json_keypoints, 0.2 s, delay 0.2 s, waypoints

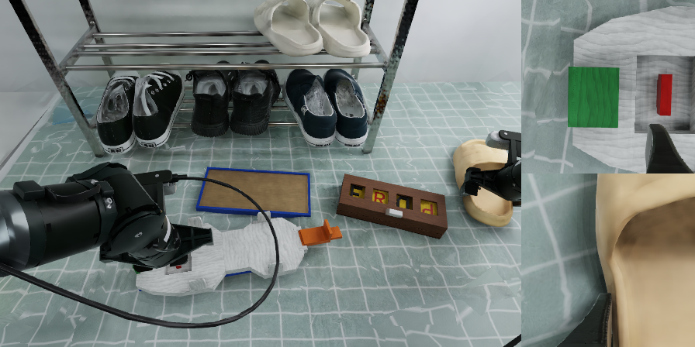R 420 -431 22, 41 -14 -90, -31 -95 1, 85. L 251 174 87, 31 5 -95, 17 -99 1, 22. Camera 2 35 527, 69 0 -72, -1 -100 0
{"right": {"points": [370.4, -413.9, 130.4, 436.2, -381.2, 22.0, 403.4, -480.7, 22.7]}, "left": {"points": [213.8, 168.3, 201.2, 254.2, 153.3, 87.2, 246.9, 194.7, 87.0]}}

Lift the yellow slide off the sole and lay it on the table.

{"right": {"points": [369.7, -413.6, 130.1, 437.6, -376.1, 21.9, 401.6, -485.5, 22.7]}, "left": {"points": [234.6, 168.5, 177.6, 275.3, 153.9, 63.8, 268.2, 194.0, 63.4]}}
